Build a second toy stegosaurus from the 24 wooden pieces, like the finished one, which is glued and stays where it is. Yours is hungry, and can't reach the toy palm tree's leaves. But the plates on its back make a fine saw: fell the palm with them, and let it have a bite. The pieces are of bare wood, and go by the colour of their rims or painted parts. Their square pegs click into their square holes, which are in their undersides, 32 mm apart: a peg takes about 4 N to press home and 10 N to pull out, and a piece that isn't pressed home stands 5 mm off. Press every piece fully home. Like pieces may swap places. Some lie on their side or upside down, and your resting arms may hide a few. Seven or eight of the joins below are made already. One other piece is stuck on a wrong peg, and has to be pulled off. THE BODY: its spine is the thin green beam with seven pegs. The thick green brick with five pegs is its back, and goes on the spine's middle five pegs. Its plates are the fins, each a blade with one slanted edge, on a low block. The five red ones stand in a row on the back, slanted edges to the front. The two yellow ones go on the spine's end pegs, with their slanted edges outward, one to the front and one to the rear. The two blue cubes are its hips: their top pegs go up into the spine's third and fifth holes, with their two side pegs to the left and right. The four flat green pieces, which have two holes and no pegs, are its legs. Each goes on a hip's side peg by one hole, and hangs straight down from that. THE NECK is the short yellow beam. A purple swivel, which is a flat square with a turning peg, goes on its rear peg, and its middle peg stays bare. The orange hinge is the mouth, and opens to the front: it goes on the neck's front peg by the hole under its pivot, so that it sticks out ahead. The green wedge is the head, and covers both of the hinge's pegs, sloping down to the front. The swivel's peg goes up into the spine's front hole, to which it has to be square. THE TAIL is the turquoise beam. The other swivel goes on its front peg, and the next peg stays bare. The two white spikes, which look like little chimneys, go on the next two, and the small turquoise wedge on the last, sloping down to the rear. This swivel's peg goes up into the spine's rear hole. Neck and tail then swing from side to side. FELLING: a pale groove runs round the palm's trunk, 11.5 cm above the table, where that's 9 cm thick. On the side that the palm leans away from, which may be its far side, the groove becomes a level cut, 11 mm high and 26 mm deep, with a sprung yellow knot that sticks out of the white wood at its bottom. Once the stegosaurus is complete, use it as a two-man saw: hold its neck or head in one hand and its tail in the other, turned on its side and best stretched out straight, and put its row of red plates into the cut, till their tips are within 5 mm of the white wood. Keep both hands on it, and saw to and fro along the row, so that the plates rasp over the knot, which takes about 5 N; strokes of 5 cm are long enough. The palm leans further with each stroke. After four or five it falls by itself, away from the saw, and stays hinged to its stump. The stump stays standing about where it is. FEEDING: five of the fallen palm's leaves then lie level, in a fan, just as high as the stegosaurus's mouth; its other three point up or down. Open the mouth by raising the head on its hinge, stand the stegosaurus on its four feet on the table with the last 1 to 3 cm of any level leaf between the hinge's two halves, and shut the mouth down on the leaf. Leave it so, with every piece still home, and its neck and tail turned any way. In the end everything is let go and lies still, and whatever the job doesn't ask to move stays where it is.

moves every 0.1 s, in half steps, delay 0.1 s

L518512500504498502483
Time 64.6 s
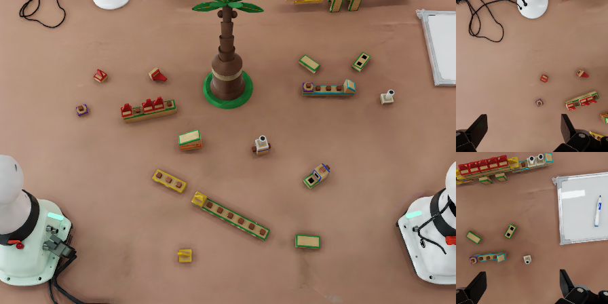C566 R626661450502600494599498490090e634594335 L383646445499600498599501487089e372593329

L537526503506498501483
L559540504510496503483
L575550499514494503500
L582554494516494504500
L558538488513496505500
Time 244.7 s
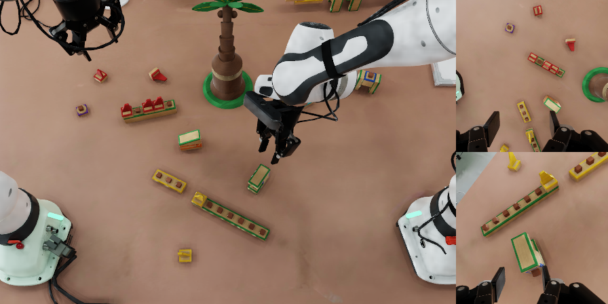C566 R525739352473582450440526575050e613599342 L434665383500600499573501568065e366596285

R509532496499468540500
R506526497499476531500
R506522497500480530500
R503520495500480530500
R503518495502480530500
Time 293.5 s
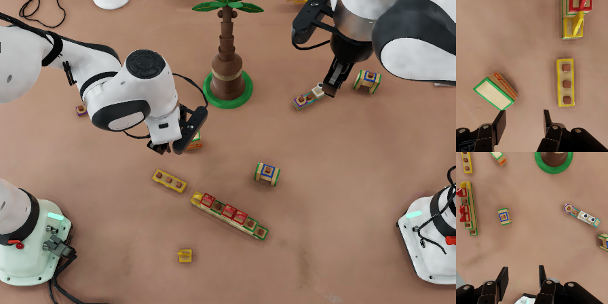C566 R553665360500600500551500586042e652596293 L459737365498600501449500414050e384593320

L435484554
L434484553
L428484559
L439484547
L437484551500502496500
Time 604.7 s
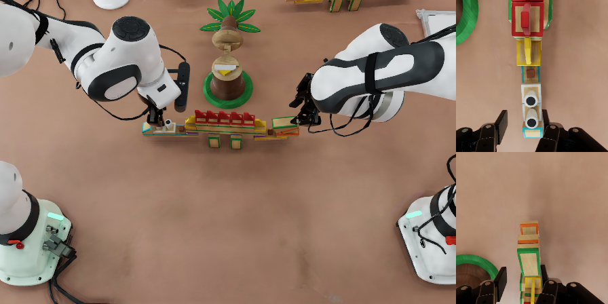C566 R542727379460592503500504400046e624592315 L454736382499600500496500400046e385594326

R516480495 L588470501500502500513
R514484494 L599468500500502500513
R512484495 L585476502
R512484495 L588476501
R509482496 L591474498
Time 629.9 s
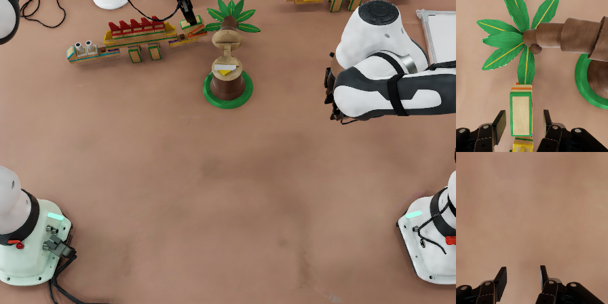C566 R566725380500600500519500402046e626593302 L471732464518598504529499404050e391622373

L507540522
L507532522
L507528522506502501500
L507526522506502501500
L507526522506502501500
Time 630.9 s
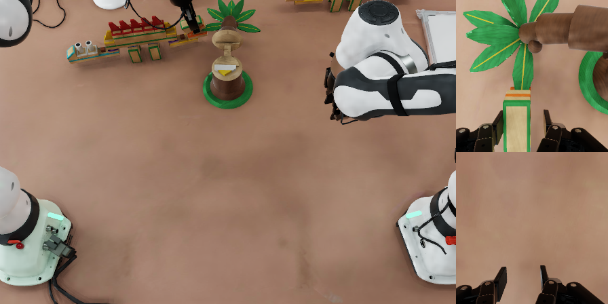C566 R566725380500600500519500402046e626593302 L472740464518598502529497404050e392627376

L501510519508500502500
L501508519508500502500
L502508517506502501500
L502508513
L504506509
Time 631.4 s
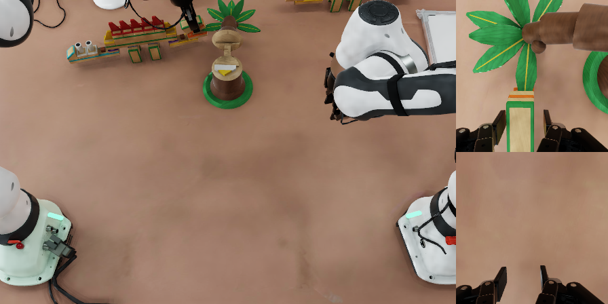C566 R566725380500600500519500402046e626593302 L472741465517598504528499404050e393628376

L503504506
hold
L503498499
L502496496
L502496496
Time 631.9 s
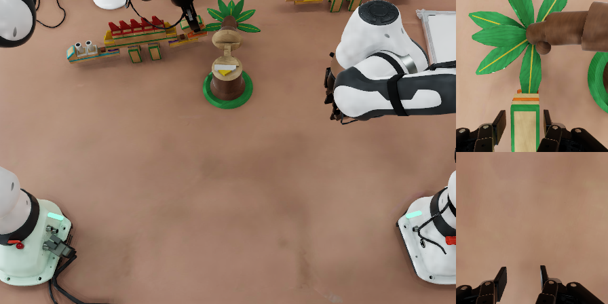C566 R566725380500600500519500402046e626593302 L472742467517598505528501404050e393629377

L500496496
L497498496
L496498498
L495498497
L495498497
L495498497
L496500498
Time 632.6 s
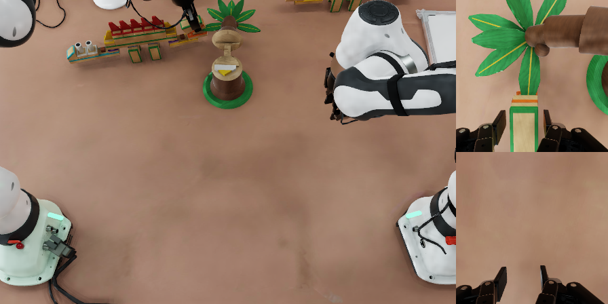C566 R566725380500600500519500402046e626593302 L473741467518598505528500404050e393629377

L497500496499500502460
L497500496499500502460
L498500495499500502460
L497500496499500502465
L497500496499500502468
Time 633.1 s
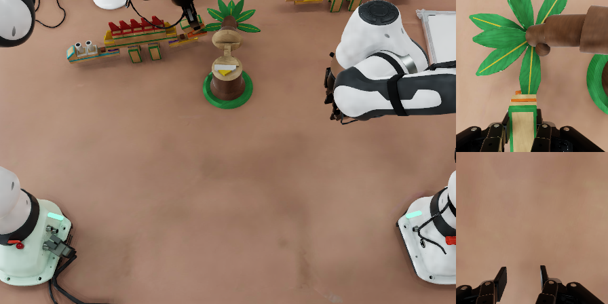C566 R566725380500600500519500402046e626593302 L473741467518598505528500404032e393629377

L497500496500500500468
L497500496500500500468
hold
hold
hold
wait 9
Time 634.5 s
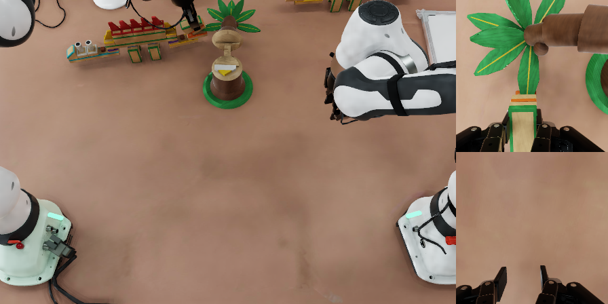C566 R566725380500600500519500402046e626593302 L473741466517598505528500404032e393629377

hold
hold
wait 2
L500500504499500506490
L501502503497500514490
L503504504494500520490
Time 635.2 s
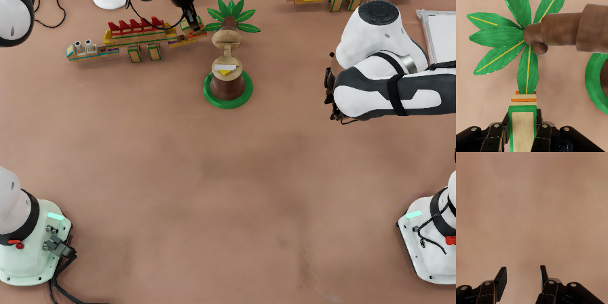C566 R566725380500600500519500402046e626593302 L472741466517598505528500404032e393629377

L505506507493500526490
L512506515494500528490
L516510525496500529490
L521514529497502528490
L523518530499502524490
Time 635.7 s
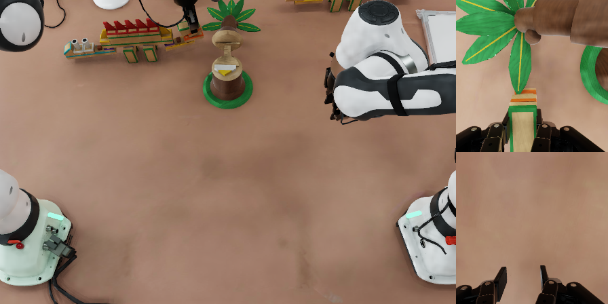C566 R566725380500600500519500402046e626593302 L470741463503600499529498404032e397631377

L523516530499502520490
L521514529501502516490
L519510528501500512490
L519508528503500508490
L518508525502502505490
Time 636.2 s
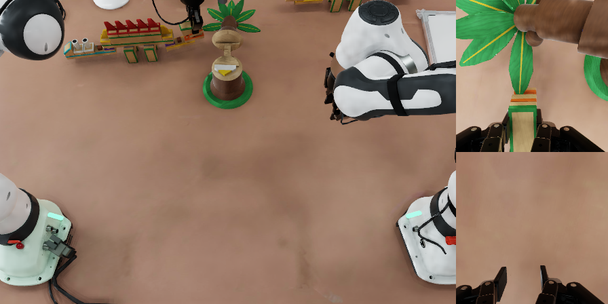C566 R566725380500600500519500402046e626593302 L471742464493600496529499404032e403637378

L517508523
L518508521
L518506521
L516498522
L517498523
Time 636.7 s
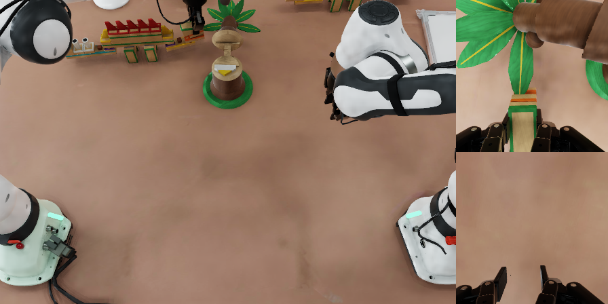C566 R566725380500600500519500402046e626593302 L471743464489599495528499404032e405640378

L516500522505500496490
L516500522506500494490
L516500522506500494490
L516500522506500494490
L516500522506500494490
L516500522506500494490
L516500522506500494490
L516498522506500489490
L516498522507500486490
L516496522508500484490
L516496522509500482490
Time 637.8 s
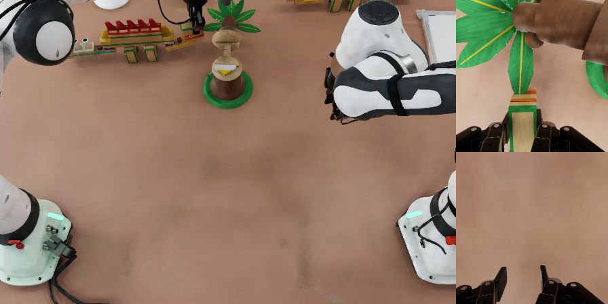C566 R566725380500600500519500402046e626593302 L471743464488599496528499404032e406641378

L514496521508500484490
L512494520507500483490
L513492518506500485490
L513492518506500485490
L513492518506500485490
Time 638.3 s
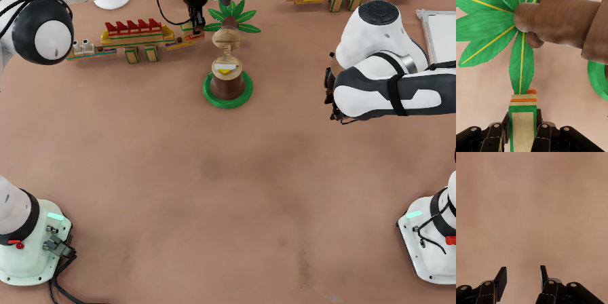C566 R566725380500600500519500402046e626593302 L472744464489599497528500404032e405640378

L513492518506500485490
L513492518506500485490
L513492518506500485490
L513492518506500485490
L513492518506500485490
L513492518506500485490
L513492518506500485490
L513492518506500485490
L507490513506500485490
L503490506507500483490
L501488503509500480490
L496488498508500477490
L496488498507498474490
L496488500507498474490
L497488501504498475490
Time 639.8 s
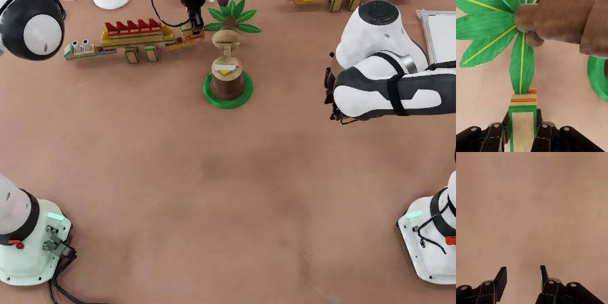C566 R566725380500600500519500402046e626593302 L472743464494600500527502404032e402636377

L497488501503498477490
L499486502502498479490
L500486504503500481490
L502486505501500485490
L504484509500500487490
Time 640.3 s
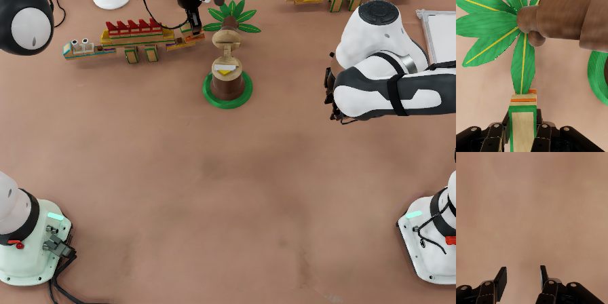C566 R566725380500600500519500402046e626593302 L471744464501600502528502404032e399633377

L507484513500500487490
L509484514500500487490
L509484516500500487490
L511484517500500487490
L511484517500500487490
L511484517500500487490
L511484517500500487490
L511484517500500487490
L509486516501500489490
L509486514500500491490
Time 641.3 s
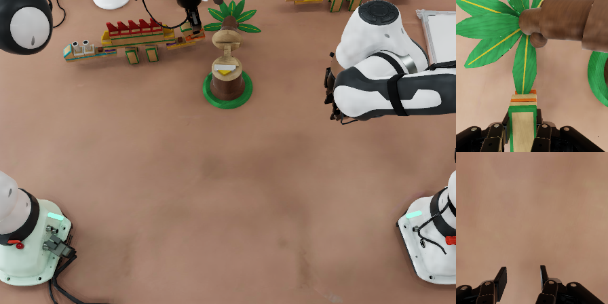C566 R566725380500600500519500402046e626593302 L472743465503600502528501404032e399633377

L510490507
L511492501
L510494498
L511496497
L510496498
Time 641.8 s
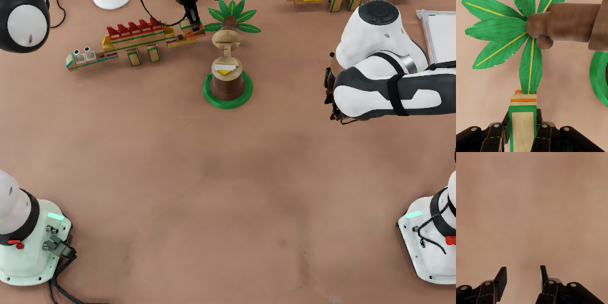C566 R566725380500600500519500402046e626593302 L472742467506600502528500404032e397633378

L508496497
L505498498
hold
hold
hold
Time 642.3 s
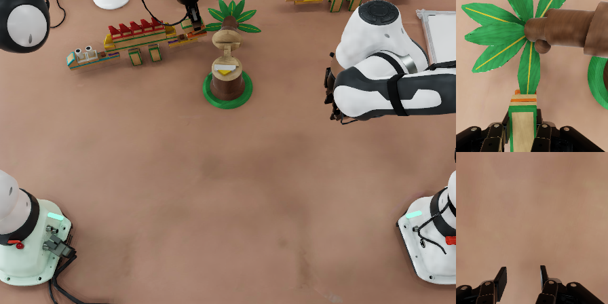C566 R566725380500600500519500402046e626593302 L473742467507600502528500404032e398633378

hold
L503500499
L504502500500498504490
L506502501
L506502501498498508490
L504502502499498511490
L501502503499498511490
L497502505500498513490
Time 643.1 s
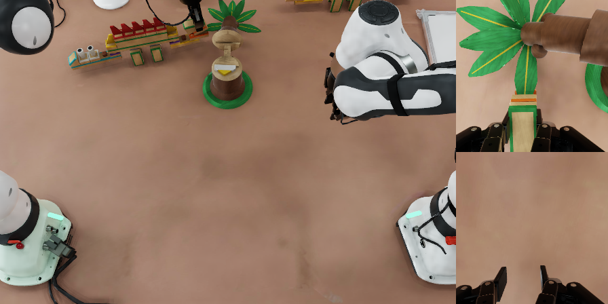C566 R566725380500600500519500402046e626593302 L475742466506600500527499404032e399635378

L494502508500498513490
L490500511501498514490
L489500512501498514490
L487502511503498515490
L487502511503498515490
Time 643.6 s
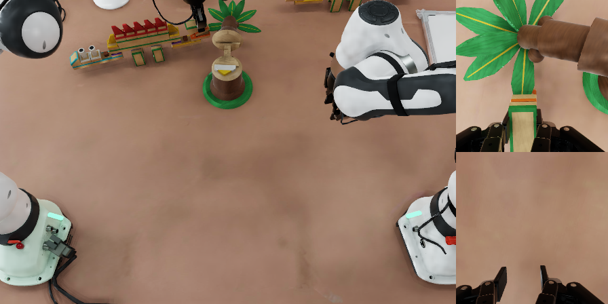C566 R566725380500600500519500402046e626593302 L476742466502600498527497404032e402638379

L487502511503498515490
L485502510504498514490
L485504510504498514490
L485504510504498514490
L485504510506498514490
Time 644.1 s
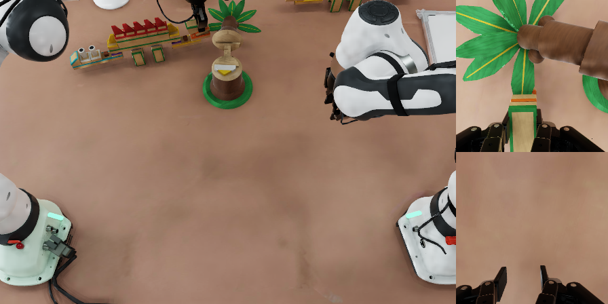C566 R566725380500600500519500402046e626593302 L476742466499600496528497404032e404640379

L484504509504500514490
L484504509502500513490
L484504509502500510490
L485504508501500507490
L486504506
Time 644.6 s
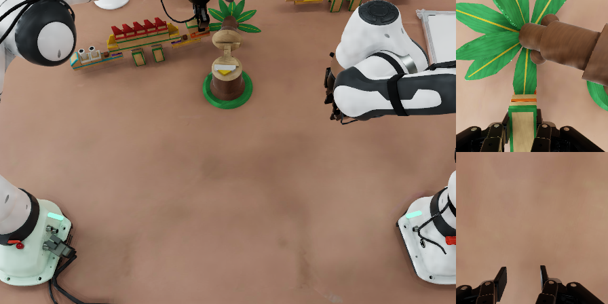C566 R566725380500600500519500402046e626593302 L476742466493600498528500404032e406642378

L487504502
L490504497498500504490
L494504494
L497504494
L498504495
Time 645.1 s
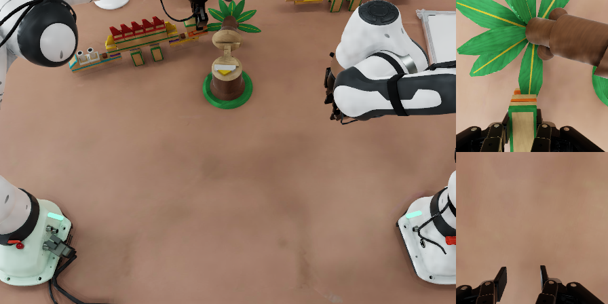C566 R566725380500600500519500402046e626593302 L474743468491600498529501404032e406643379

L499502493
L501502494
L501502494
L500502496
L500502496
L502502496
L502502496
L502502496
L502502496
L502502496
L502502496
L502502496
L502502496498500499515
L502502496498500499515
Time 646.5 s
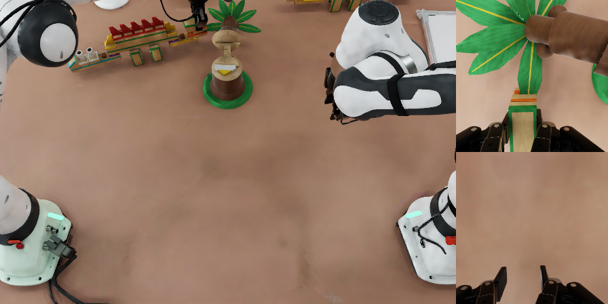C566 R566725380500600500519500402046e626593302 L474743467490600498529501404032e407643379

L502502496498500499515
L504500500500500500510
L508490506
L510480512
L507478513
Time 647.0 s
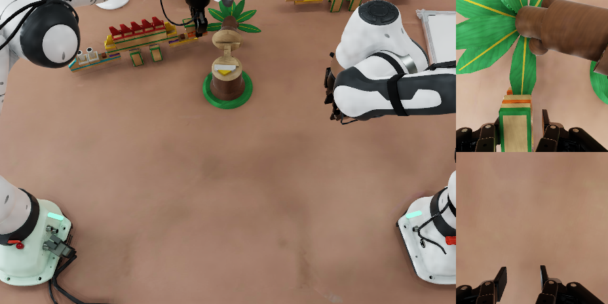C566 R566725380500600500519500402046e626593302 L473745465489599496528499404047e407644379

L505482512
L502488505
L499494502
hold
L499488497
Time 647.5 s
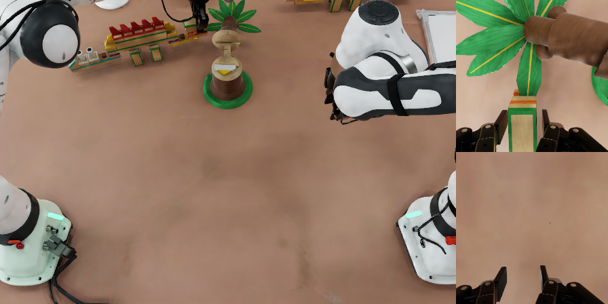C566 R566725380500600500519500402046e626593302 L474743467490599497529500404047e407644379

L501478498
L503456499
L504438497
L503420495
L504408493
L503392490
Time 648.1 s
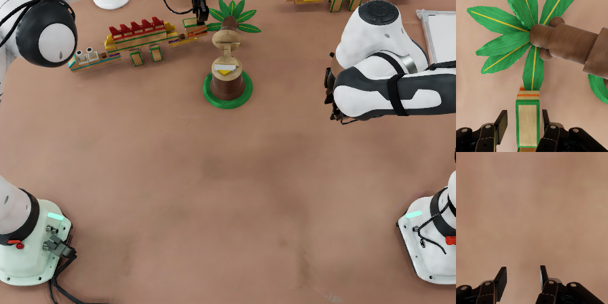C566 R566725380500600500519500402046e626593302 L475732468490599500529503404047e407640377

L503380490
L504396488495502497500
L505414487493502496500
L505454487491502495500
L505484487491502495500
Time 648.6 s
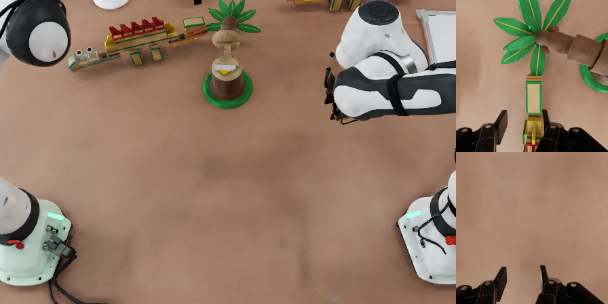C566 R566725380500600500519500402046e626593302 L474713469488599501529505404047e407636375

L505502487491502495500
L506508485491502495500
L506508485491502495500
L505508487491502495500
L503508490493502496500
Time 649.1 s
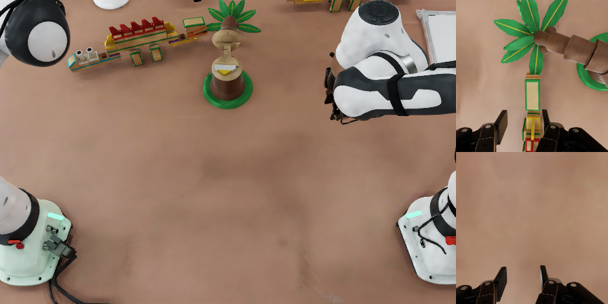C566 R566725380500600500519500402046e626593302 L475712468489599500529503404047e407635374

L503506495
L501506498
L502506501
L501504503
hold
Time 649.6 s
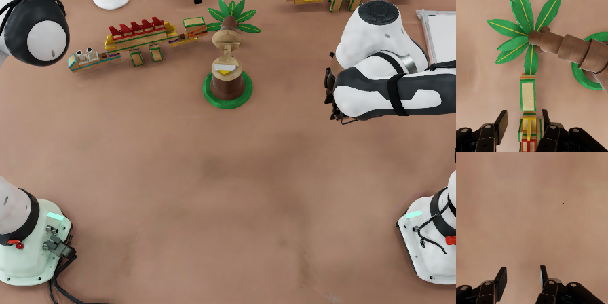C566 R566725380500600500519500402046e626593302 L475713467490599497528500404047e407635375

hold
L504498502
L504498502
hold
hold
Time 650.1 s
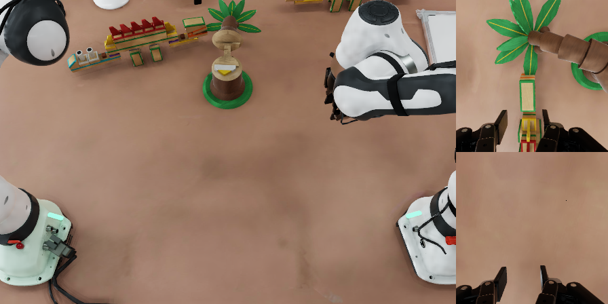C566 R566725380500600500519500402046e626593302 L475713467491600497528500404047e406636375

hold
hold
hold
hold
hold
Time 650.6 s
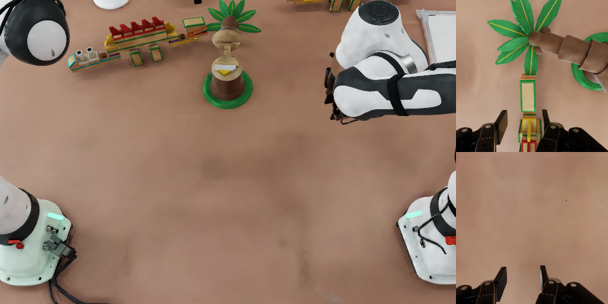C566 R566725380500600500519500402046e626593302 L475713467491600497528500404047e406636375

hold
hold
hold
hold
hold
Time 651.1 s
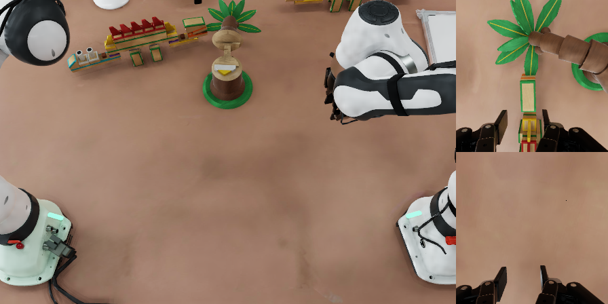C566 R566725380500600500519500402046e626593302 L475713467491600497528500404047e406636375

done
